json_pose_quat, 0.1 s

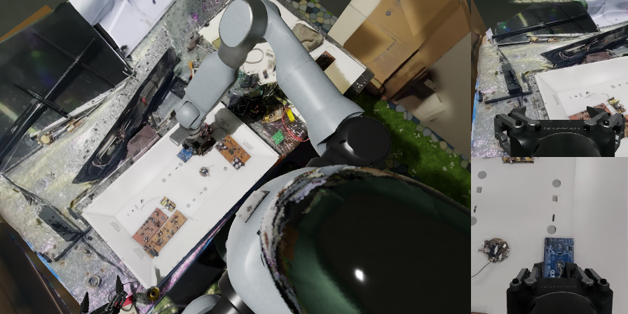R 423 -45 24, 3 27 -96, 100 1 4, 38. L 292 459 223, 74 -31 -60, -38 -93 1, 102. Camera 101 35 1076, 14 -17 -97, -78 -63 0
{"right": {"position": [0.423, -0.045, 0.024], "rotation": [0.083, -0.697, -0.704, -0.107], "gripper": 0.038}, "left": {"position": [0.292, 0.459, 0.223], "rotation": [0.090, 0.879, -0.171, 0.436], "gripper": 0.102}}

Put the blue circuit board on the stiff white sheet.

{"right": {"position": [0.427, -0.047, 0.025], "rotation": [0.080, -0.697, -0.704, -0.109], "gripper": 0.031}}
